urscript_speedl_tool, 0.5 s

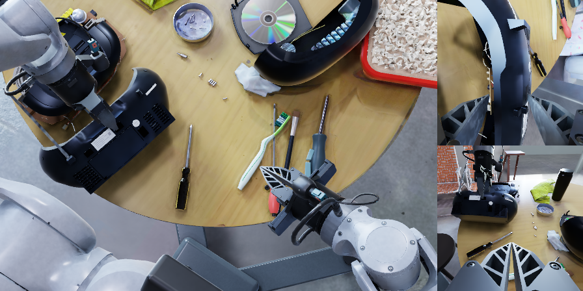R 78 869 149, -63 50 59, 68 0 73, 0. L -214 966 258, 38 84 -38, 59 -54 -61, 48. Camera 1080, 0 98 22, 100 0 0

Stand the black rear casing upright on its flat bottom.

speedl(in_tool([0.000, 0.000, 0.000, 0.00, 0.00, 0.00]), a=5) # right
rq_move(255) # right
speedl(in_tool([0.049, 0.059, 0.023, 0.82, 0.06, -0.19]), a=5) # left
rq_move(255) # left
